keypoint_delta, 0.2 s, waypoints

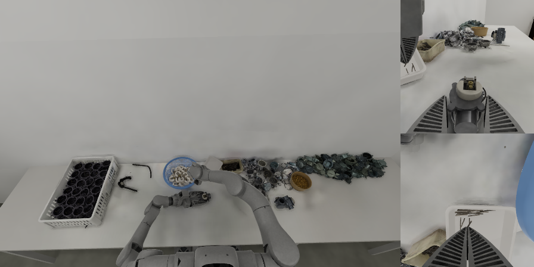R 59 1231 726, 33 84 43, -82 3 57, 0. L 0 1267 548, 87 41 27, 29 0 -96, 66. Camera 1299, -1 73 68, 100 2 0

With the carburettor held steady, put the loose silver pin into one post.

R499496500501501498501501499 L498501501497502507503502490
